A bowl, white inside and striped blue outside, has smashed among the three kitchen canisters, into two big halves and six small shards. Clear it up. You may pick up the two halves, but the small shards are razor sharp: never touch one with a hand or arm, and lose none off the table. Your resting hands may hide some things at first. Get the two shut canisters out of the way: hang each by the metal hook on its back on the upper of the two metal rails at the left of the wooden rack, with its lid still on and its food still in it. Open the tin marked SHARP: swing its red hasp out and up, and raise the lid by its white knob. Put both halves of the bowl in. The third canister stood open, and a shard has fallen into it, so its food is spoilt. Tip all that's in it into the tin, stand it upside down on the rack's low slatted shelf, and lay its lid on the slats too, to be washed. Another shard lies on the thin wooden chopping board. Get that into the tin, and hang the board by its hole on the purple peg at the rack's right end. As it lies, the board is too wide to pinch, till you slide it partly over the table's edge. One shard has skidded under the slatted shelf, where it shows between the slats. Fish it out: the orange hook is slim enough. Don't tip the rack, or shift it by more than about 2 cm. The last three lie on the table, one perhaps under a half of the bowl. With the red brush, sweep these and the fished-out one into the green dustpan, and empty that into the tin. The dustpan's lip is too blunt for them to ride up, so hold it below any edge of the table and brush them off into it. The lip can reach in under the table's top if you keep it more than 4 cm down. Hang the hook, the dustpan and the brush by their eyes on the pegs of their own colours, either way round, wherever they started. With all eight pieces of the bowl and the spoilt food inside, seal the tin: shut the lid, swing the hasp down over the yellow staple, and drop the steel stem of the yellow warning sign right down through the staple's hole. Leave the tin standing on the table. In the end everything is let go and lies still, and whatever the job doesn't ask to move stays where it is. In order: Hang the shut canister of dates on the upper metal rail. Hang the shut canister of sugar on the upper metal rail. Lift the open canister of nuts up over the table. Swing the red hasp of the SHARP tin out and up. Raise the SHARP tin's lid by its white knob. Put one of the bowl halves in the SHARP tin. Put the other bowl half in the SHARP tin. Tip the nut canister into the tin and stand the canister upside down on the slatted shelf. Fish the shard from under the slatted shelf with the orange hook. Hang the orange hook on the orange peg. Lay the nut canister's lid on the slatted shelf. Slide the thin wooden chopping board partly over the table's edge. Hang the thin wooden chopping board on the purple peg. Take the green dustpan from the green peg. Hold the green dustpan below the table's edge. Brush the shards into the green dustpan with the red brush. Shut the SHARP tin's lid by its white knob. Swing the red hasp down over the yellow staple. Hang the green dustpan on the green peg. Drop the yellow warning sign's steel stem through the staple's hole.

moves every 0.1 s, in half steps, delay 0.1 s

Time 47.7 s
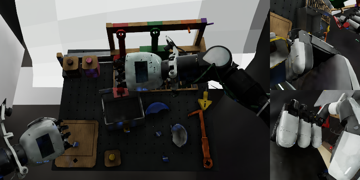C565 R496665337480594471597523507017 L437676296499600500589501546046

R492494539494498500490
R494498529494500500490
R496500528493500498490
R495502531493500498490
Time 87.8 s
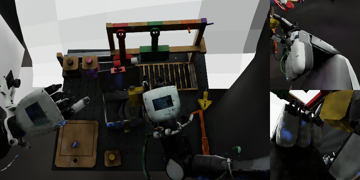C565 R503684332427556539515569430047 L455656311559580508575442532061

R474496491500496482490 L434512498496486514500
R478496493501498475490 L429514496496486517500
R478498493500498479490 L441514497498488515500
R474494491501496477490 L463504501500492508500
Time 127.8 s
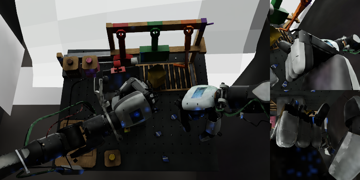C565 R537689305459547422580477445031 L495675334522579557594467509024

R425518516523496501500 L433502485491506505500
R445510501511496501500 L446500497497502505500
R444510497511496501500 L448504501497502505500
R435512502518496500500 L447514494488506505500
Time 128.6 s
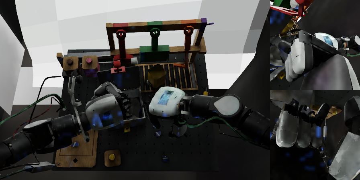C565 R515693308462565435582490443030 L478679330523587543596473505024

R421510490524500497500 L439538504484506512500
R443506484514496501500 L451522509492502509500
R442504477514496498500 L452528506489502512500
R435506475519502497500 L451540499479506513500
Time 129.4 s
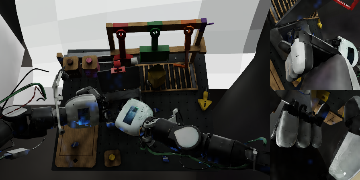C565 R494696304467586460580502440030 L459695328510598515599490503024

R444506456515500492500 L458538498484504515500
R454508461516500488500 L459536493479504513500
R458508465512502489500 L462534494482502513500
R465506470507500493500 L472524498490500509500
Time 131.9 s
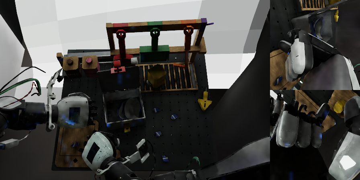C565 R478706291484597480578500437030 L450703327499600500600501502024

R497516500
R499510499
R499506499
R501506499
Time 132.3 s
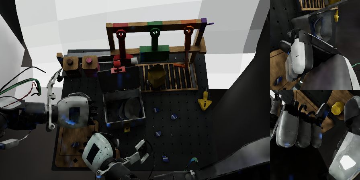C565 R477707291484597481578501438030 L450703327499600500600501502024

R501506499
R501506499
R500504497
R501506499
R501504499
R501504499
R501504499
R501504499
R500504497
R501504499
R500504500500498500471
R501504499500498500471
R501502499500500500485
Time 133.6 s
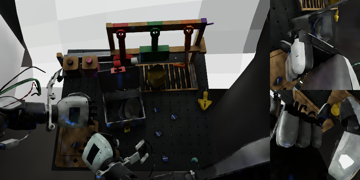C565 R477708291484597481579501438016 L450703327499600500600501502024

R501502499500500500488
R500502500500500500488
R501502499499500499488
hold
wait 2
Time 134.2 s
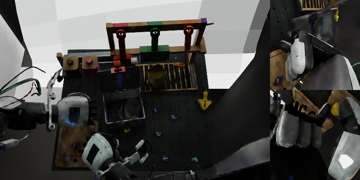C565 R477708291484597481579501438016 L450703327499600500600501502024

hold
R500476500 L501500499500502500540
R500450500 L500500500500500500540
R515434511503498503490 L500500500500500500537
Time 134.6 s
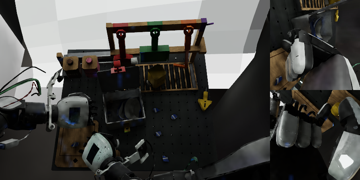C565 R478706290486596477578497438016 L450703327499600500600501501046

R530426524507494505490 L500500500500500500524
R537444526507496502490 L500500500500500500515
R549456531507498502490 L500512500500500500510
R556460533507494502490 L500524500500500500507
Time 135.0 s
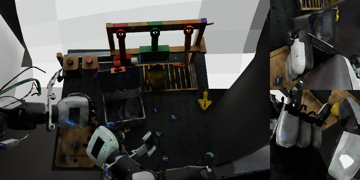C565 R484696294485597479581500441016 L450704327499600500600501502065

R565458536507494502490 L500532497499500501505
R548468530506498500490 L503524497
R551476533506498497490 L501516499
R558480534504492496490 L501512501
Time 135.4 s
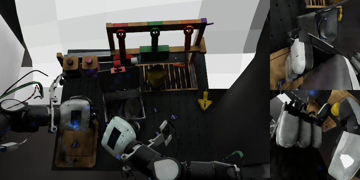C565 R494691299487597481583500444016 L450709326499600499600501501066

R566478538502492496490 L500514500
R551482533 L500510500
R551494533501500499490 L501506489
R558506534500494497490 L501502477
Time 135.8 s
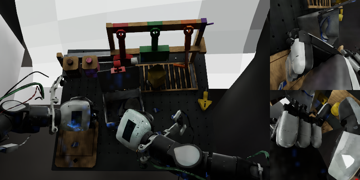C565 R503689304490597480585498448016 L450710327499600500600501502066

R567510536499492496490 L499502469
R556506533 L497502473
R553504536 L497502473
R557504540504498502490 L499504469
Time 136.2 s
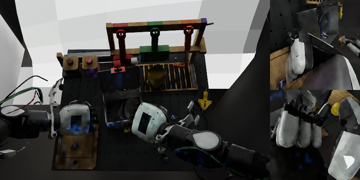C565 R514691310492597478587496451016 L450710323499600501600501502066

R564504545503496503490 L498504464
R555502537 L499504472
R551496545508502500490 L497506470
R547494552511498503490 L498506467
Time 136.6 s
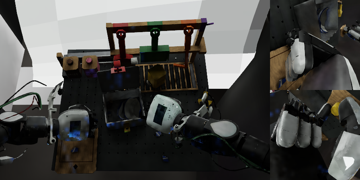C565 R524692317492598480588497452016 L450709319500600502600500502066

R548494557511500509490 L498508462
R536496540505504506490 L499508469
R534502547504500502490 L498508467
R528506561508494500490 L499508463
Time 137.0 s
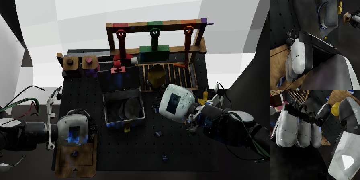C565 R531692326488598483588503453016 L449709315500600502600500502066

R528508574510492499490 L500510457
R520508552507494499490 L499510466
R514510555506494497490 L500510476494502503500
R509514561504490499490 L499510484
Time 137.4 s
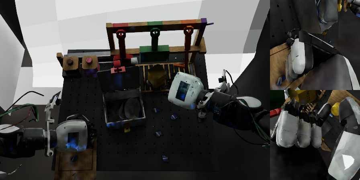C565 R536694337488598487590505456016 L449709311500600503600500502066

R507516568507490499490 L499510487
R510512556506494497490 L499510487
R506516543503494497490 L499510487
R501516537504494499490 L499510487
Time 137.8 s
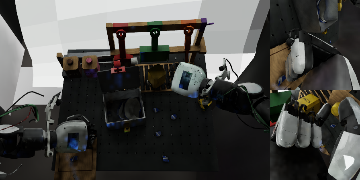C565 R539696347489599489591506460016 L449709311500600503600500501066

R498516531504494499490 L499510487
R499514525 L501510489
R497510521 L502508490
R499508517 L500508492
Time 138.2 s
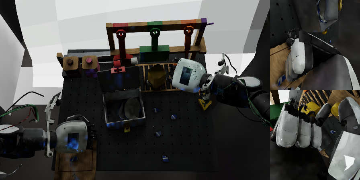C565 R540699353489599490592507462016 L449709311500600502600500501066

R497510511 L500508492
R497512508 L500508492
R494514505501496499490 L500508492
R496514504 L500508492
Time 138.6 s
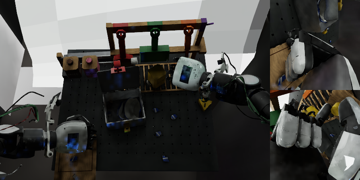C565 R540701354489599490592507462016 L449709311499600502600500501066

R496508504 L500508492
R494506500 L500508492
R494504500 L500508492
R496504498 L500508492
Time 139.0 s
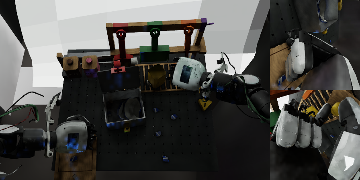C565 R540701355488599490593508463016 L449709311499600502600501501066

R496504498 L500508492
R496504498 L500508492
R496504498 L500508492
R496504498 L500508492
R496504498 L500508492
R496504498 L500508492
R497504500 L500508492
L500508492
L500508492
R499504501 L500508492
R500504500 L500508492
R497504500 L500508492
R496504498499500499521 L500478497
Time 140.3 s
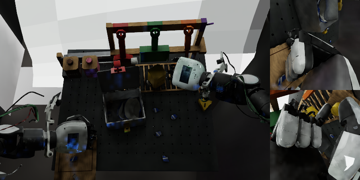C565 R539701355488599490593507463016 L449709311499600502600501501066

R496504498499500499521 L500448503
R497504500501498499514 L501452510
R493472493503498497510 L500464521510500496500
R491444487504500496507 L496482517509498498500
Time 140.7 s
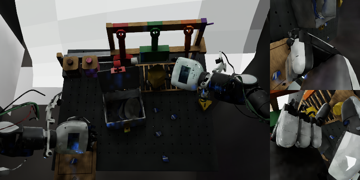C565 R539702355492599491593504463025 L450705309498600496600502500066

R488436489507498496506 L499486514506498497500
R477446477519496491505 L499486514506498497500
R467462460528496480505 L499486514506498497500
R450480438525494477505 L499486514506498497500
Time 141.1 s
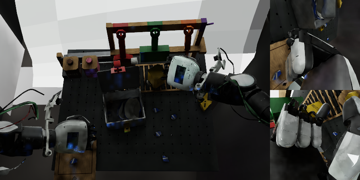C565 R536692351502600503593499464027 L450705309498600497600502500066

R439488431523490477500 L499486514506500497500
R459494451511494488500 L499486514506500497500
R466496450508494488500 L499486514506500497500
R473492446515494478500 L499486514506498497500
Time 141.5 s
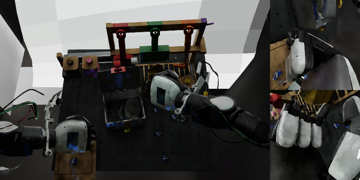C565 R526691342515598516595491470027 L450705308497600496600503500066

R477494453512494484500 L499486514507498496500
R466494444508490485500 L499486514507500496500
R465492437511490479500 L499486514506500497500
R471494443508492482500 L498488513506498497500
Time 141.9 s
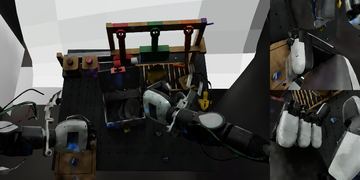C565 R522689333530591529593478472027 L450705309498600497600502500066

R468494437504490483500 L499488514507498499500
R468490434507488478500 L499488514506498497500
R472494442504490483500 L499486514506500497500
R465492440505488482500 L499486514506500497500
